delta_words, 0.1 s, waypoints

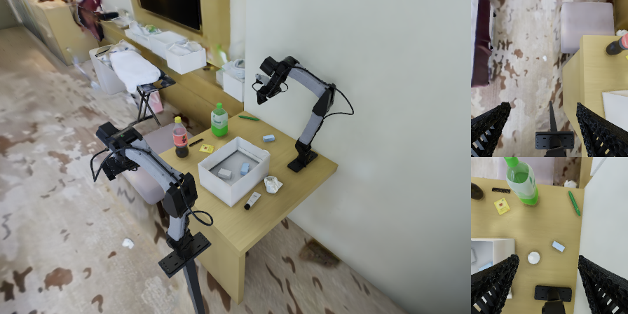R 153 742 1267, -31 90 31, 68 -1 73, 86. L -423 730 725, -33 88 35, 75 2 66, 94. Camera 1040, 0 67 74, 100 0 0

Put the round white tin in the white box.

R right 4 down 35 near 22 tipnear 2 ccw 16 close 1
